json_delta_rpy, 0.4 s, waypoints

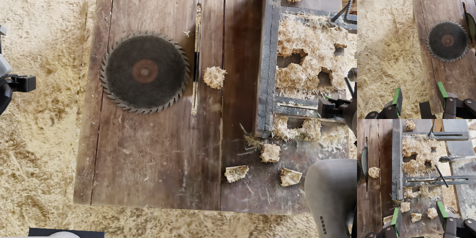R 359 -329 392, 50 -1 -87, 3 -100 3, 64. L 373 358 374, 44 -6 -90, -2 -100 6, 64. Camera 66 -9 1215, 28 2 -96, 6 -100 0

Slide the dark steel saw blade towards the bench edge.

{"right": {"position": {"x": 13.6, "y": 39.0, "z": -24.2}, "rotation": {"roll": -3.8, "pitch": -0.4, "yaw": 3.7}, "grip": 0.03}, "left": {"position": {"x": 41.3, "y": 6.1, "z": -28.1}, "rotation": {"roll": -5.7, "pitch": 1.1, "yaw": -1.7}, "grip": 0.58}}
